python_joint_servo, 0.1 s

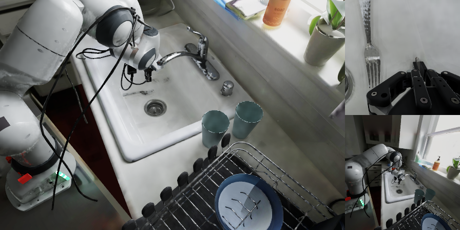R joints -1 56 17 -106 -9 164 56, 583 210 16, 2 20 -98, 61 77 17, 10. Camera 64 -514 932, 40 41 -82, 72 -70 0
arm.servo_j([-0.009, 0.970, 0.291, -1.844, -0.159, 2.857, 0.978])
arm.gripper.move(0.010)

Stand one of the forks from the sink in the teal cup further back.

arm.servo_j([-0.029, 0.840, 0.308, -1.961, -0.145, 2.842, 0.987])
arm.gripper.move(0.000)
